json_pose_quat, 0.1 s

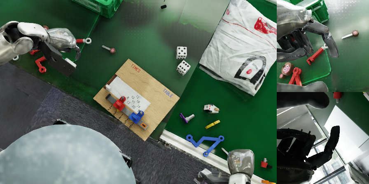R 344 -402 32, 26 -48 -84, 85 52 -3, 30, tips 92 99 104, 39 143 134, 15 103 70, -4 109 76, -20 104 68. L 375 314 165, -26 -16 -95, -89 43 17, 39, tips 96 -102 97, 41 -150 135, 15 -102 70, -3 -112 70, -17 -107 70. Camera 141 -94 1157, 24 13 -96, 47 -88 0
{"right": {"position": [0.344, -0.402, 0.032], "rotation": [0.240, 0.465, 0.838, -0.153], "gripper": 0.030, "thumb": [0.092, 0.099, 0.104], "index": [0.039, 0.143, 0.134], "middle": [0.015, 0.103, 0.070], "ring": [-0.004, 0.109, 0.076], "little": [-0.020, 0.104, 0.068]}, "left": {"position": [0.375, 0.314, 0.165], "rotation": [0.157, 0.534, -0.831, -0.003], "gripper": 0.039, "thumb": [0.096, -0.102, 0.097], "index": [0.041, -0.150, 0.135], "middle": [0.015, -0.102, 0.070], "ring": [-0.003, -0.112, 0.070], "little": [-0.017, -0.107, 0.070]}}

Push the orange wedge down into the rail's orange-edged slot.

{"right": {"position": [0.344, -0.432, 0.018], "rotation": [0.234, 0.488, 0.827, -0.155], "gripper": 0.035}, "left": {"position": [0.376, 0.314, 0.165], "gripper": 0.042}}
